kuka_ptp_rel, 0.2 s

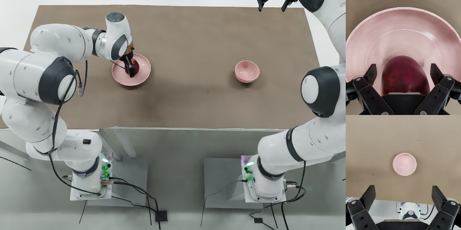R joints 3 -5 1 -93 3 86 2, 512 -347 365, -5 6 -100, 6 -100 -6, 87. L joints -4 0 -19 -139 0 139 -134, 460 251 28, 0 0 -100, 91 41 0, 86. Camera -253 24 1045, 42 0 -91, 2 -100 0

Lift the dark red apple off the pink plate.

L: PTP_REL {A1 0.03, A2 -0.01, A3 0.00, A4 0.09, A5 -0.14, A6 -0.15, A7 0.15}
L: GRIP(82.7)
